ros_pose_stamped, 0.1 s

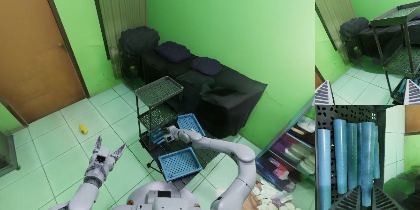R 654 21 76, 56 46 -69, 53 43 73, 16. L 290 291 486, 94 -1 -34, -11 -96 -27, 119. Camera -125 59 1187, 70 2 -72, 5 -100 2
right_pose: {position: {x: 0.6538, y: 0.0207, z: 0.0759}, orientation: {x: 0.393, y: 0.830, z: 0.359, w: 0.169}}
right_gripper: {position: 0.0158}
left_pose: {position: {x: 0.2904, y: 0.2906, z: 0.4857}, orientation: {x: -0.809, y: 0.123, z: -0.569, w: 0.082}}
left_gripper: {position: 0.1189}

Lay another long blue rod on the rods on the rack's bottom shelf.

right_pose: {position: {x: 0.6616, y: 0.0281, z: 0.0707}, orientation: {x: 0.391, y: 0.830, z: 0.361, w: 0.168}}
right_gripper: {position: 0.0006}
